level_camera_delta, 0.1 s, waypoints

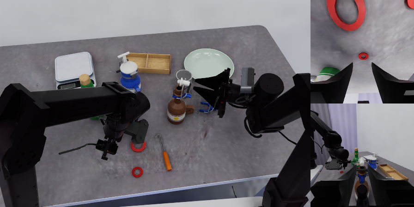R 123 525 465, -96 -7 27, 27 0 96, 29. L -156 681 368, -35 93 10, -21 2 -98, 46. Camera 717, 0 80 60, 100 0 0

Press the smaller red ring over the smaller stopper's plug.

R500500501500500500501 L499505498500501500499
